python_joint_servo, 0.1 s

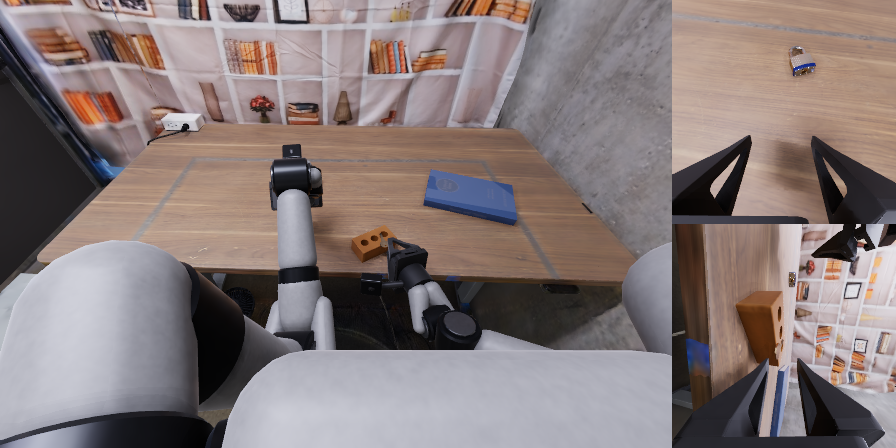R joints 2 54 -56 -129 -65 42 6, 455 -70 52, 94 27 -21, 20 6 98, 34. L joints 4 -16 -5 -123 -21 82 -1, 591 157 86, 66 8 -75, 12 -99 0, 73. Torso joints 680. Base. Camera 62 58 541, 69 0 -72, 0 -100 0
right.servo_j([0.030, 0.938, -0.975, -2.246, -1.139, 0.730, 0.110])
right.gripper.move(0.034)
left.servo_j([0.068, -0.275, -0.087, -2.147, -0.359, 1.436, -0.021])
left.gripper.move(0.073)
torso.move(0.680)
base.move(0.000, 0.000, 0.000)

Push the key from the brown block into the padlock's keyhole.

right.servo_j([0.033, 0.934, -0.975, -2.246, -1.141, 0.727, 0.105])
right.gripper.move(0.035)
